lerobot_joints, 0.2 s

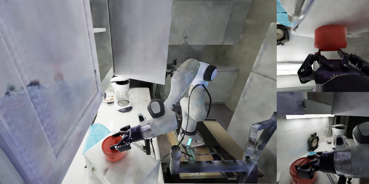R joints 10 -4 28 -127 -97 145 118, 568 346 473, 93 0 -37, 1 100 0, 74. Camera 454 827 999, -3 -89 -45, -100 4 0
{"j1.pos": 10.5, "j2.pos": -4.1, "j3.pos": 27.7, "j4.pos": -127.0, "j5.pos": -97.4, "j6.pos": 145.2, "j7.pos": 118.0, "grip.pos": 84}

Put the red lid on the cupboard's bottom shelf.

{"j1.pos": 10.8, "j2.pos": -7.7, "j3.pos": 27.0, "j4.pos": -127.0, "j5.pos": -91.5, "j6.pos": 146.7, "j7.pos": 112.3, "grip.pos": 38}
